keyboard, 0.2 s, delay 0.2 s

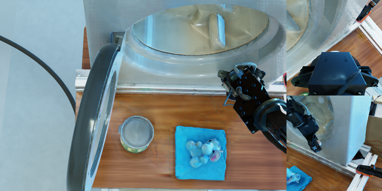R 233 694 260, 23 92 32, 80 1 -61, 30. Camera 829, 7 94 33, 100 -8 0

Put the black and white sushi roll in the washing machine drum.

> a14 r9 w11 i1 q4 j1 x30
